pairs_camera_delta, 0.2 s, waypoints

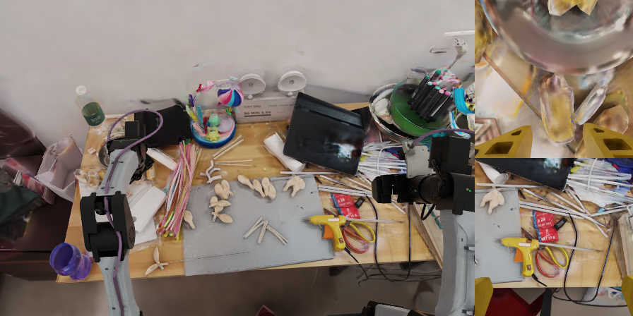R 386 70 829, -2 5 100, 100 -6 3, 94. L -337 45 1150, -27 27 92, 66 -65 38, 38. Camera 1061, 0 -50 -87

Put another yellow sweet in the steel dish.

R: position x=+0 y=+0 z=+0 | L: position x=-10 y=+2 z=+20 rotation rx=+0.4 ry=-0.5 rz=-0.6 grip=+1
